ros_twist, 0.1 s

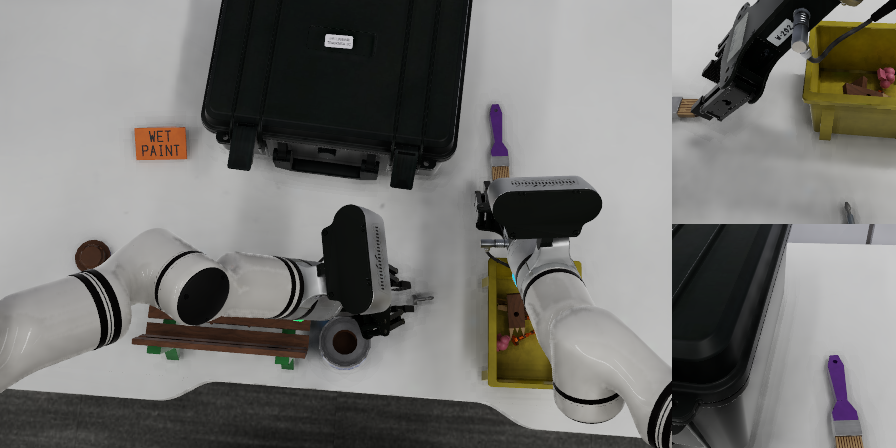R 436 -165 37, 66 9 -75, 14 -99 1, 39. L 305 -52 30, 14 -60 -79, -98 -21 -1, 22. Camera 156 3 975, 23 2 -97, 10 -99 0

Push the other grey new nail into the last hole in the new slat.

right_twist: {linear: {x: 0.000, y: 0.000, z: 0.000}, angular: {x: 0.00, y: 0.00, z: 0.00}}
right_gripper: {position: 0.039}
left_twist: {linear: {x: 0.002, y: -0.017, z: -0.013}, angular: {x: 0.00, y: 0.00, z: 0.00}}
left_gripper: {position: 0.022}
